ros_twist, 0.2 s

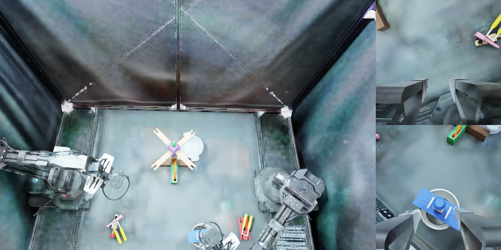R -221 -126 200, 46 36 -81, 61 -79 -1, 41. L -1 272 192, 0 -14 -99, -92 39 -5, 28. Camera -253 -18 1228, 43 -3 -90, 1 -100 3

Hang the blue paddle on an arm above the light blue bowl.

right_twist: {linear: {x: 0.011, y: 0.009, z: -0.023}, angular: {x: 0.00, y: 0.00, z: 0.00}}
right_gripper: {position: 0.042}
left_twist: {linear: {x: 0.000, y: 0.000, z: 0.000}, angular: {x: 0.00, y: 0.00, z: 0.00}}
left_gripper: {position: 0.029}
